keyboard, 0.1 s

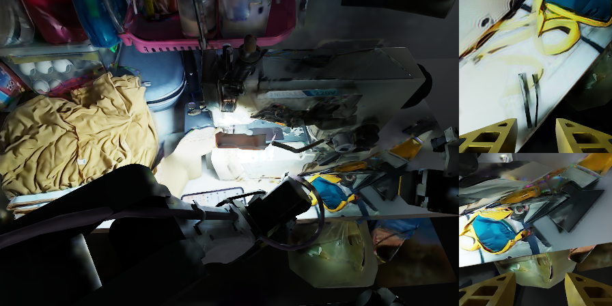R 371 446 188, 5 87 50, 99 0 -10, 37. L 130 584 181, 43 81 40, 71 -3 -70, 28. Camera 639, 3 87 50, 100 -3 0

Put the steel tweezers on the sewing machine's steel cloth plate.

-
